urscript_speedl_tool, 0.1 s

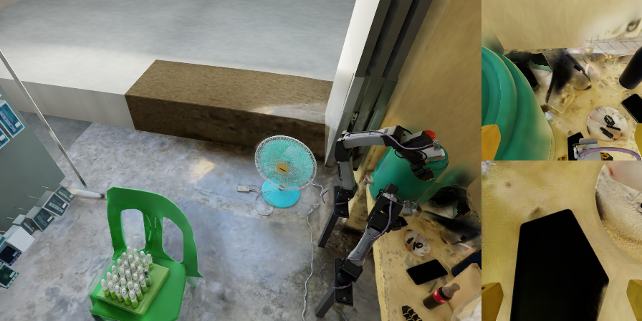R 816 1287 780, 62 78 -8, -13 0 -99, 90. L 835 924 821, 81 56 -17, -22 2 -98, 94. Camera 1328, 0 73 69, 100 0 0

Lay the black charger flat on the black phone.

speedl(in_tool([-0.020, 0.003, 0.040, -0.03, 0.00, -0.01]), a=5) # right
rq_move(12) # right
speedl(in_tool([0.000, 0.000, 0.000, 0.00, 0.00, 0.00]), a=5) # left
rq_move(0) # left
